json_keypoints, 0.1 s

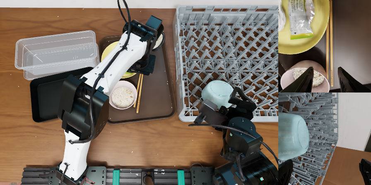R 237 -251 196, 89 -23 -39, 37 -13 92, 91. L 380 35 103, 5 2 -100, -17 -98 -3, 34. Camera 62 33 786, 32 0 -95, 0 -100 0
{"right": {"points": [129.8, -224.2, 242.6, 216.3, -244.5, 144.7, 257.4, -258.4, 246.6]}, "left": {"points": [374.2, 32.3, 222.8, 375.0, 8.6, 102.1, 384.2, 61.9, 103.8]}}

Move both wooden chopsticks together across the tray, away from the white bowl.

{"right": {"points": [129.9, -224.2, 242.5, 216.3, -244.5, 144.6, 257.5, -258.4, 246.6]}, "left": {"points": [375.2, 25.4, 209.9, 372.4, 0.3, 89.6, 381.0, 52.9, 90.3]}}
